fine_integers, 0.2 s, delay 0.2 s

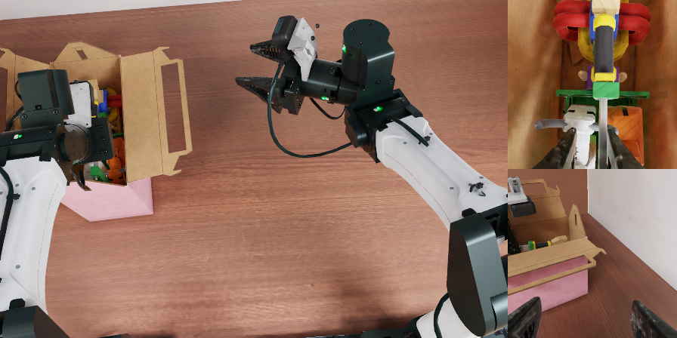R 428 7 273, 40 90 -18, 91 -41 -1, 57. L 369 284 168, 44 7 -89, 9 -100 -3, 17. Camera 38 20 909, 33 -1 -94, -7 -100 -1
42773,691,27303,-16727,-10706,-13815,5728,36892,28439,16838,-30080,-1302,-7098,1695

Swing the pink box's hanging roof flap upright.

42132,3371,21410,-15433,-11785,-12488,2378,37605,27812,25273,-30304,-1338,-7969,2058
